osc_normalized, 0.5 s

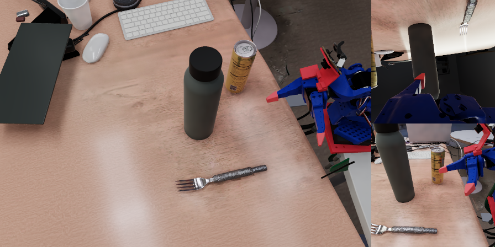R 189 30 141, 93 14 -34, -10 99 13, 111. Camera 350 320 605, 3 -45 -89, -100 -7 0

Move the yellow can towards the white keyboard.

[-0.003, -0.406, -0.086, -0.061, 0.173, -0.507, -0.28]
